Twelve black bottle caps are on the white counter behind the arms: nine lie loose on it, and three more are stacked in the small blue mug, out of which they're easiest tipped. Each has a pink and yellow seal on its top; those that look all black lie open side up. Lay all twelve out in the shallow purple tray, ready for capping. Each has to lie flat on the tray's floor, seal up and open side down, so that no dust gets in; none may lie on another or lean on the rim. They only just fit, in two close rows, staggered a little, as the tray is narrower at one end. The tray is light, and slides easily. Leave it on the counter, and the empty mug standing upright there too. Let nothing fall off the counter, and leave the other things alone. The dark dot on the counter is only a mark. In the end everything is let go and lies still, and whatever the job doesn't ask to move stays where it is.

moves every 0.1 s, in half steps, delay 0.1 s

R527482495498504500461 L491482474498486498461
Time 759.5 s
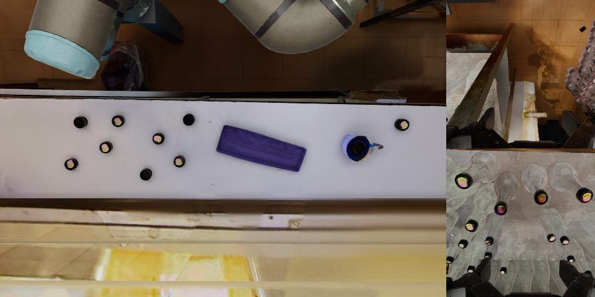C603 R593688408500587549400501498087 L327690352501588548400502499087

R553466490496508497461 L482466449497472495461
R574452486496512497463 L476452430495462493461
R572454486496512497479 L477452430495464493477
R574452486496512497495 L476452430495464493494
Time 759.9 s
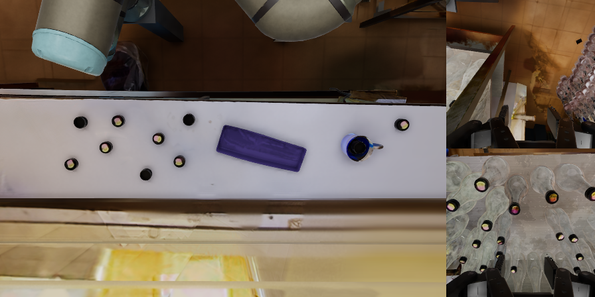C603 R604681406504588547400502504049 L323683342496589546402505480048

R572452488496512497500 L476452430495462495500
R547470491498508498500 L484470456496476497500
R519488496 L494488480498490498500
hold
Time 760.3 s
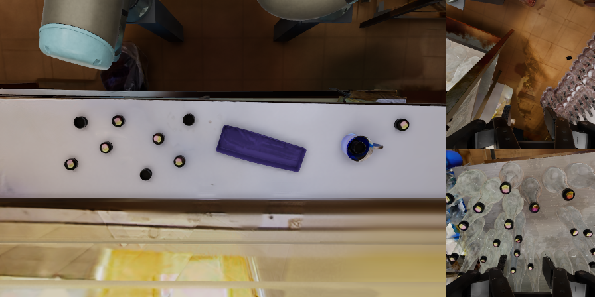C603 R613675404508589545401504510049 L320677333491590542407507465048

hold
hold
L496498489498496500500
L488498457498484498500
L480500408495466495500
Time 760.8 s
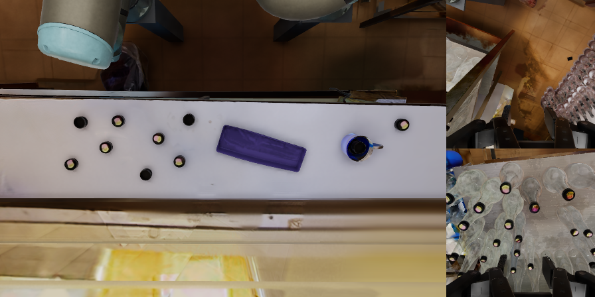C603 R613675404508589545401504510049 L320677331490590542408507462048

L478500359496448491500
L486500320494434489500
L502500288495424487500
L525502266493416484500
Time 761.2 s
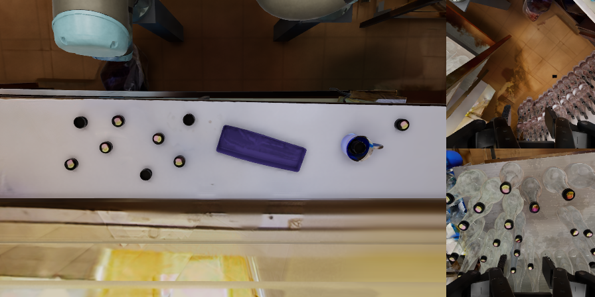C603 R613675404508589545401504510049 L317677301482593533429511430048

L549500257495412483500
L578500259495410483500
L601500274497412483500
L617500295499416485500
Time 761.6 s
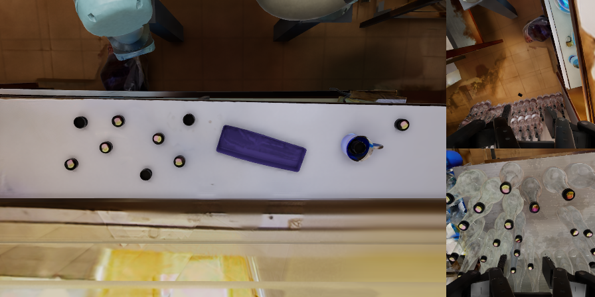C603 R613675404508589545401504510049 L329677257477596518479513403048

L621498327501424486500
L614498362500436488500
L594500401500452490500
L561500441499470496500
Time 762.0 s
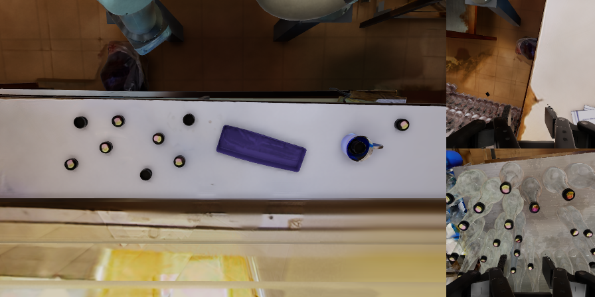C603 R613675404508589545401504510049 L347677232479597510518514403048

L528500475500488498500
L507500493
hold
hold
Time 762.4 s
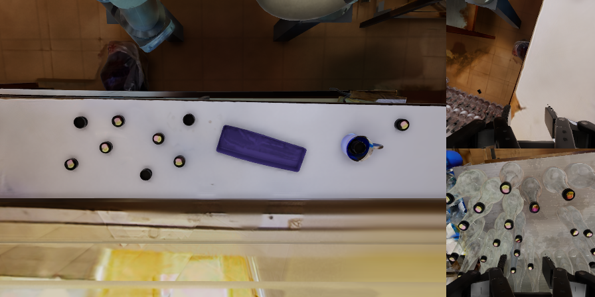C603 R613675404508589545401504510049 L353677227479598508527513405048

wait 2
L508500491500496500500
L535500470500484498500
L577498440501466494500
L623498415500448490500
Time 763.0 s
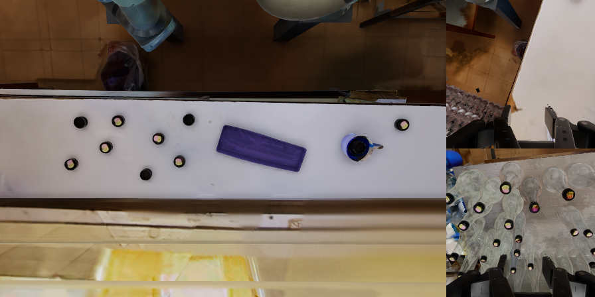C603 R613675404508589545401504510049 L357677223480598507533514407048

L663498400500434488500
L700498402502422488500
L730496412504414489500
L752496433505410487500
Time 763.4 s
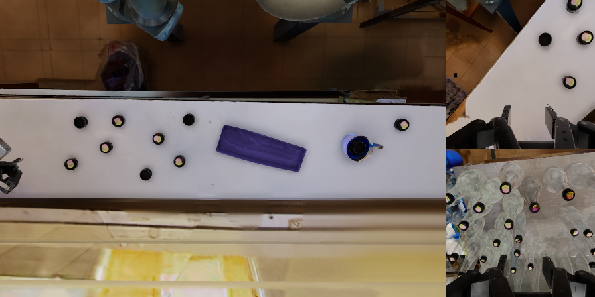C603 R613675404508589545401504510049 L387676206485599500569511429048

L761496459505410487500
L760496487507412487500
L746494513506418489500
L720494530506426489500
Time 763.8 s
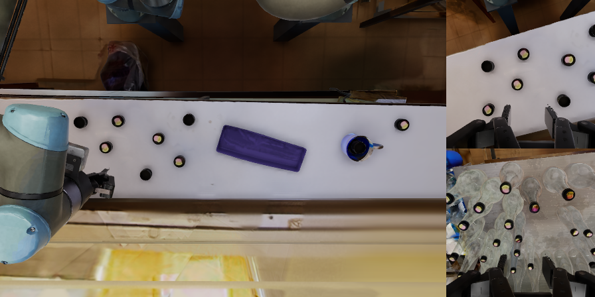C603 R613675404508589545401504510049 L440675200495600498599505484048

L683496541506438491500
L639498540506452493500
L586498530503470496500
L536498513500486498500
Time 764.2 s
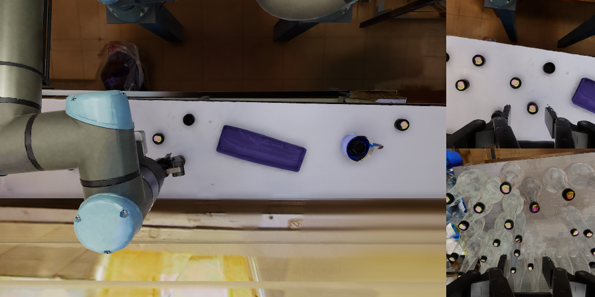C603 R613675404508589545401504510049 L467675207500600500599500517048

L507500504
hold
hold
hold
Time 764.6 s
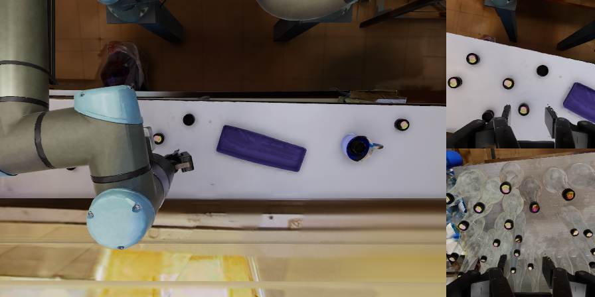C603 R613675404508589545401504510049 L468675207500600500598500519048

R511500498
R539500488496506499500
R581498472492514498500
R623496449491524496500
R652496425489530496500
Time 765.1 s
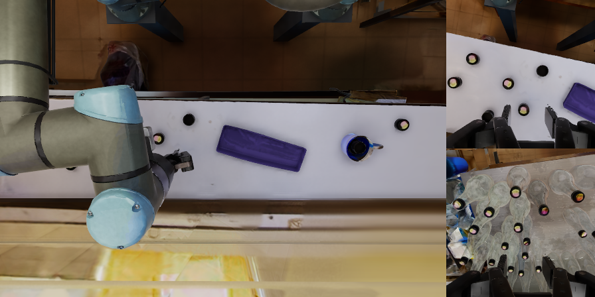C603 R625674400512590541402506517049 L468675207500600500598500519048

R670498396486534497500
R676496366484536499500
R674496337484540501500
R660496314485540503500
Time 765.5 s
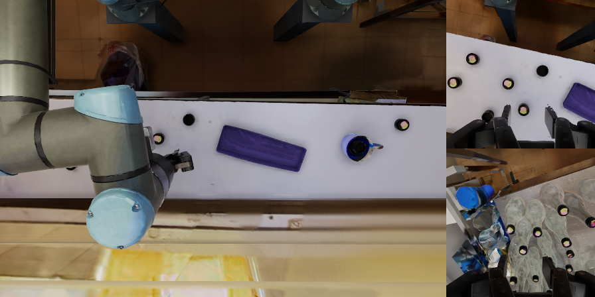C603 R656674377522593529408510538049 L468675207500600500598500519048

R639498298485540505500
R614498290487538505500
R587498293487536505500
R559500308491532506500
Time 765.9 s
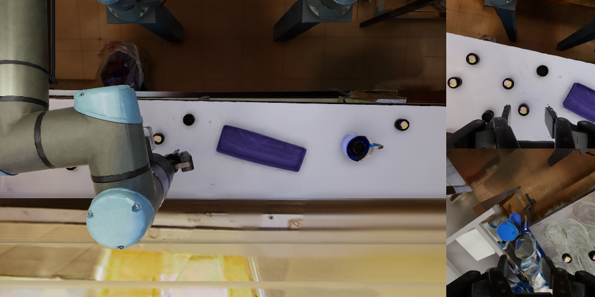C603 R677674345524596516418511556049 L468675207500600500598500519048

R537500336493526507500
R519500375495520505500
R510500422495512503500
R503500466
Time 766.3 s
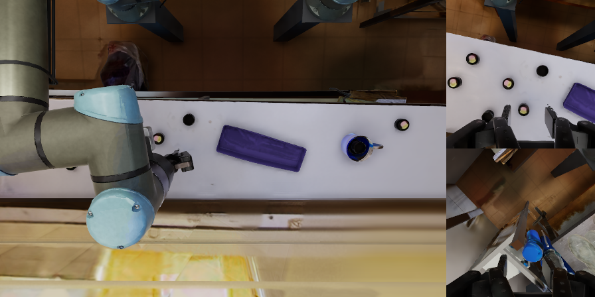C603 R684674315523597508428511569049 L468675207500600500598500519048

R502500490
hold
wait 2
R500498488
R503500456500506502500
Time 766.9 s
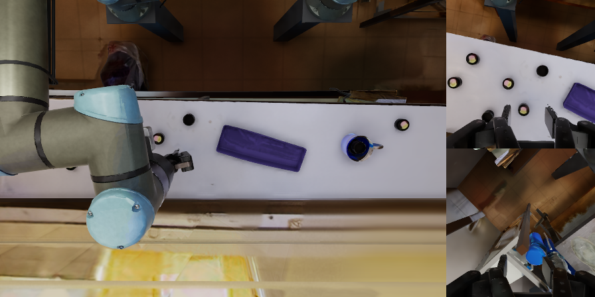C603 R684674314522597507428512569049 L468675207500600500598500519048

R502500411497514505500
R495500362496522507500
R481500323494526509500
R463502292496530511500
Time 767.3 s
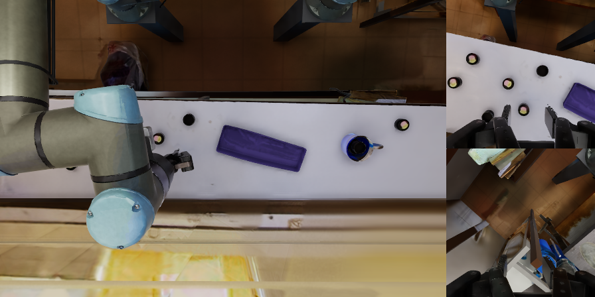C603 R684673296520598503435511575049 L468675207500600500598500519048

R438502275495534513500
R409502267497536514500
R379502271499538514500
R354504285501536515500
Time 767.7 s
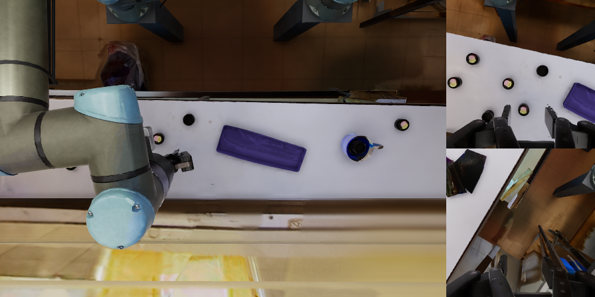C603 R668674250511599497454508588049 L468675207500600500598500519048

R337504306503536513500
R329504335504532511500
R336504365506530509500
R353504399504524509500
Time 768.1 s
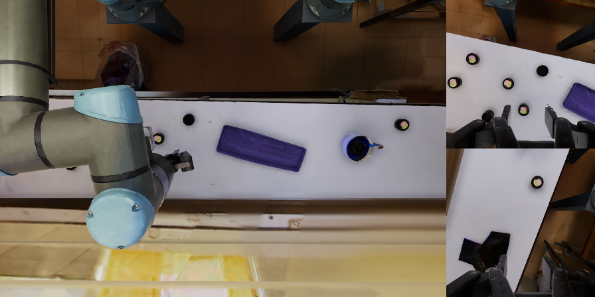C603 R642674221504600498471503596049 L468675207500600500598500519048

R384502429505518507500
R426502461503510505500
R469500483
R493502496
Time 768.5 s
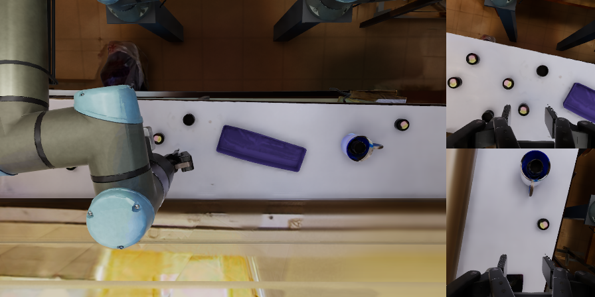C603 R622675209499600500482500598049 L468675207500600500598500519048

hold
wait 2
R495512505
R481540514
R463576531
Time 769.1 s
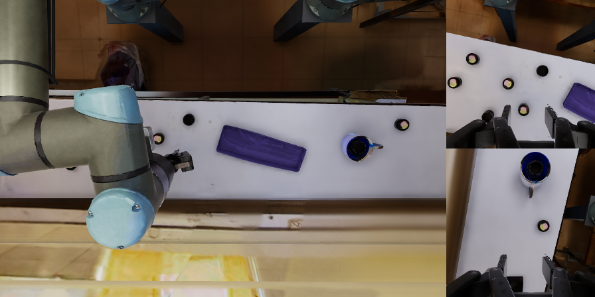C603 R621677209499600500481499598049 L468675207500600500598500519048

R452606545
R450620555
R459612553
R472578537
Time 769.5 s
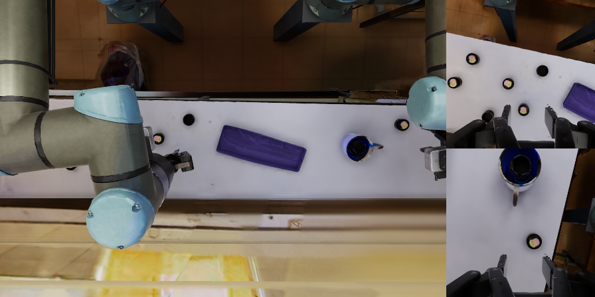C603 R613698218499600500482499598049 L468675207500600500598500519048

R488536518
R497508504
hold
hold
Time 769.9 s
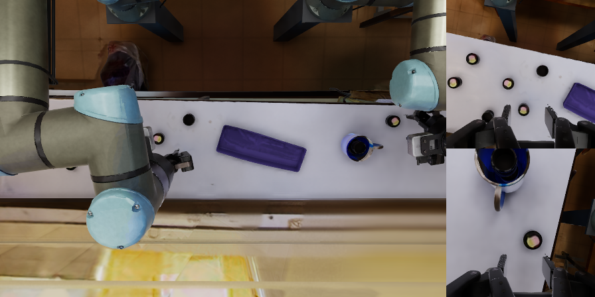C603 R611702220499600500482500598049 L468675207500600500598500519048

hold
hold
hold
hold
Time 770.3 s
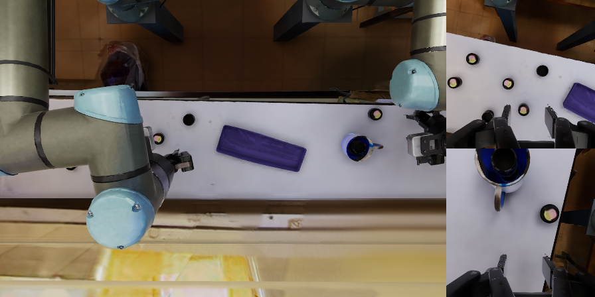C603 R611702220499600500482500598049 L468675207500600500598500519048

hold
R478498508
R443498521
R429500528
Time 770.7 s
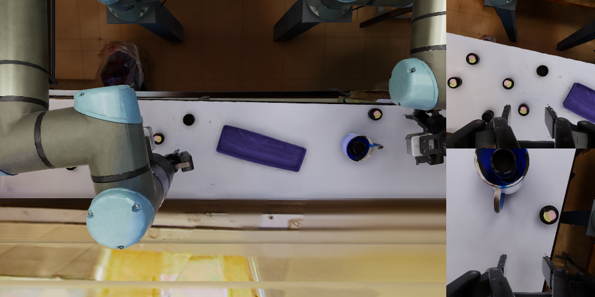C603 R608702222499600500481500598049 L468675207500600500598500519048

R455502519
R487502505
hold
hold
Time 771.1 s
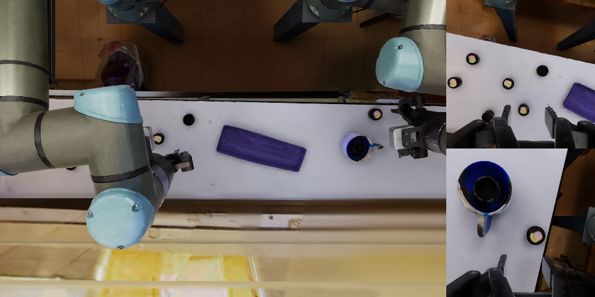C603 R602702224499600500482500598049 L468675207500600500598500519048

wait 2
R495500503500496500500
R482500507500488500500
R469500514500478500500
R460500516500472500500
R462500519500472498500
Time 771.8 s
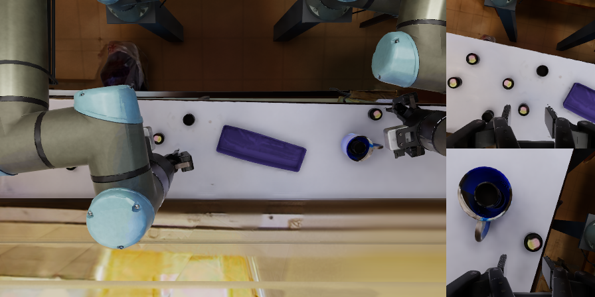C603 R598702225499600500473500596049 L468675207500600500598500519048

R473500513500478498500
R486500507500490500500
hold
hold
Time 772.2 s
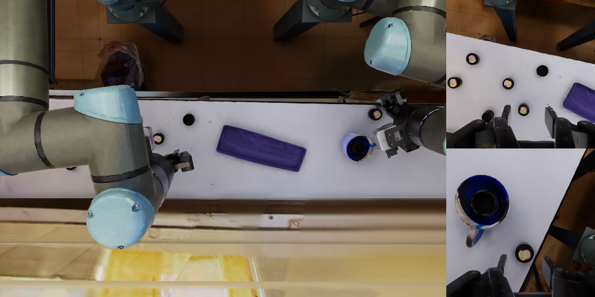C603 R594702227500600500462500592049 L468675207500600500598500519048

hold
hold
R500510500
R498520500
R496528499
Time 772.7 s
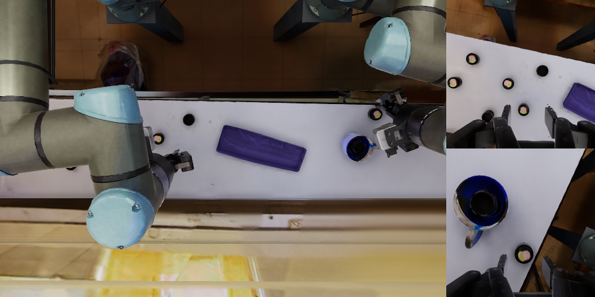C603 R594704227499600500462500592049 L468675207500600500598500519048

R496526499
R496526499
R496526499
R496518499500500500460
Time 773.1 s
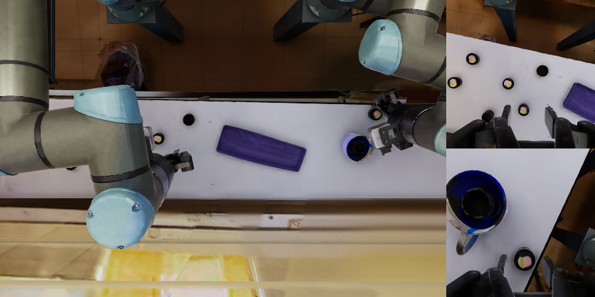C603 R593709227499600500462500592049 L468675207500600500598500519048

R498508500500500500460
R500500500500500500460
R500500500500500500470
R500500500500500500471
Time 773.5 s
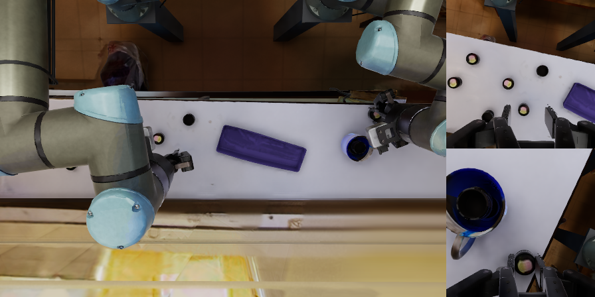C603 R593710227499600500462500592029 L468675207500600500598500519048

R500500500500500500471
R500488500500500500471
R500476500
R500442500500508500490
R500422500500516500490
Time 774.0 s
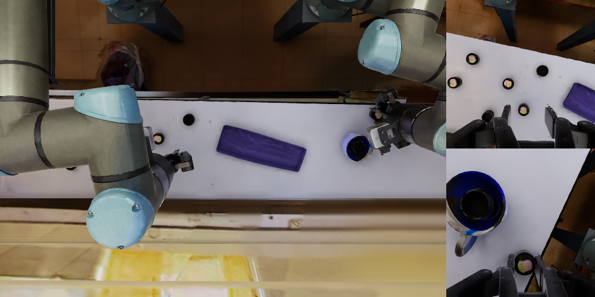C603 R593706227499600500463500593029 L468675207500600500598500519048

R500404498500522500490
R500406498500522500490
R500404498500522500490
R500404500500522500490
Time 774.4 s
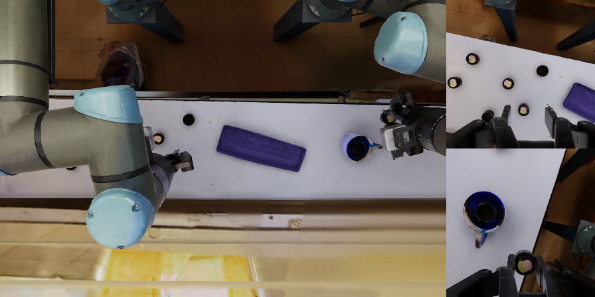C603 R593688227499600500476500597029 L468675207500600500598500519048

R500440500500514500490
R500476500
R500502500
hold
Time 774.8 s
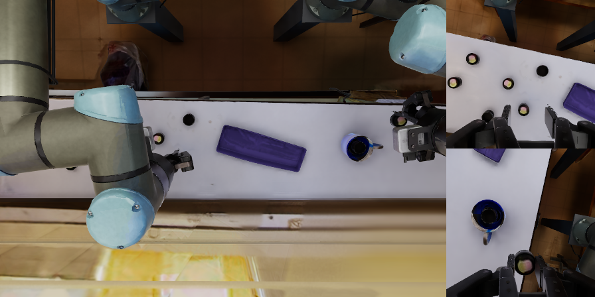C603 R593681227499600500482500598029 L468675207500600500598500519048

hold
L505510505
L517540518
L531580539
L537610557
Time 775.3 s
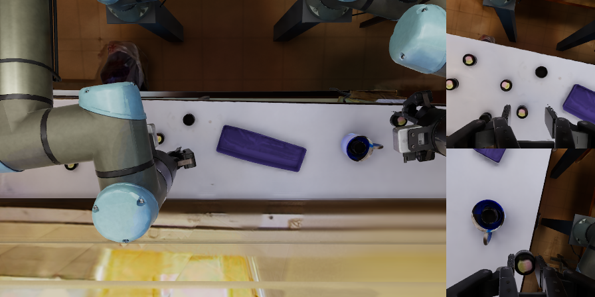C603 R593680227499600500482500598029 L470679209500600500598500519048

L537620567
L530610563
L521578547
L510536522
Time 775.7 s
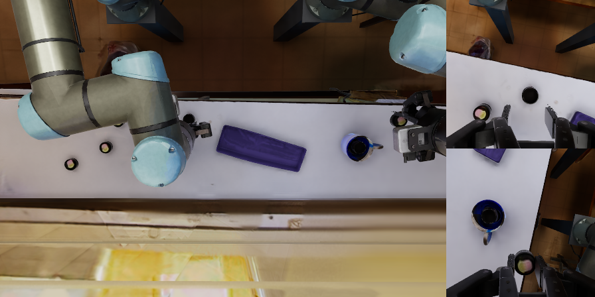C603 R593680227499600500482500598029 L477701221500600500598500519048

L503510505
hold
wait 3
R476510479
R413538427
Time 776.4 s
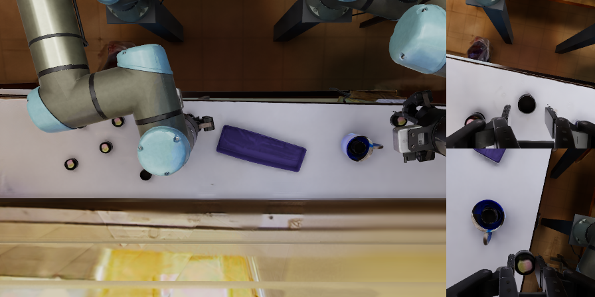C603 R592681226499600500482500598029 L477702222500600500598500519048

R327576375
R264608364
R258612394
R318586441
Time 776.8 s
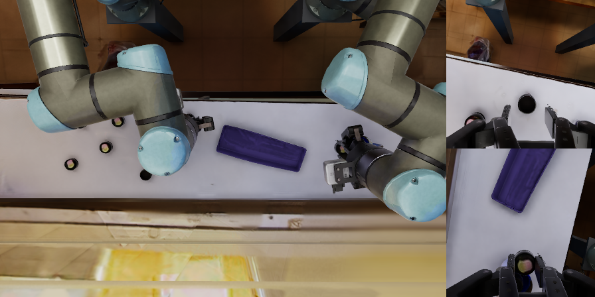C603 R562694207499600500482500598029 L477702222500600500598500519048

R411542476
R478512496
hold
hold
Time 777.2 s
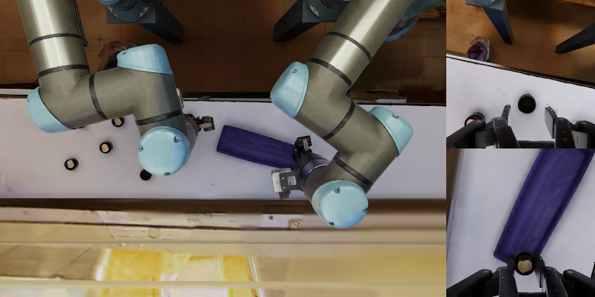C603 R545702202499600500482500598029 L477702222500600500598500519048

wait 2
R498510500 L500510502
R498520500 L499520504
R498526500 L499526504
R498526500 L499524504
R502516502 L499526504
